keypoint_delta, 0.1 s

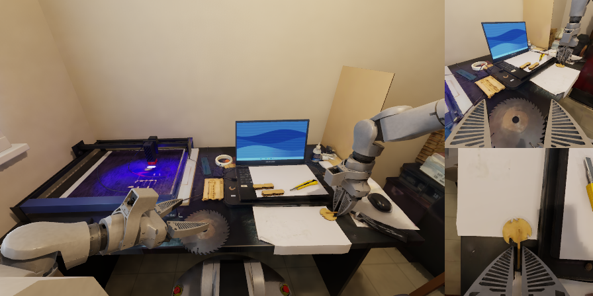R 435 556 479, 0 100 0, -9 0 100, 13. L -100 440 377, 62 47 63, 71 0 -70, 119. Base. Camera 571, -1 49 87, 100 2 0

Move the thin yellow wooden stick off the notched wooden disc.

R501500500498501514501501487 L500500500497500503503500497 B500500500
